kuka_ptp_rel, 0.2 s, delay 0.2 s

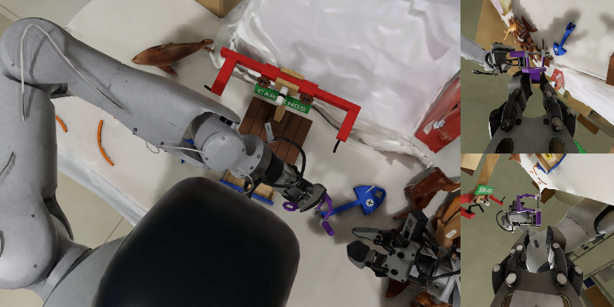R joints -57 -16 49 -99 71 37 70, 309 -190 202, -12 96 -26, -70 -27 -66, 34. L joints -11 -53 18 -117 130 -17 9, 341 -80 203, 15 -79 -60, 42 60 -68, 14. Camera 122 -30 1221, 19 12 -97, 54 -84 0

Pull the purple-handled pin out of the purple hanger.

R: PTP_REL {A1 -0.17, A2 -0.60, A3 -0.12, A4 -1.12, A5 0.58, A6 0.26, A7 -1.97}
R: GRIP(32.6)
L: PTP_REL {A1 0.05, A2 0.00, A3 0.04, A4 0.05, A5 0.08, A6 0.19, A7 0.12}
L: GRIP(0.0)
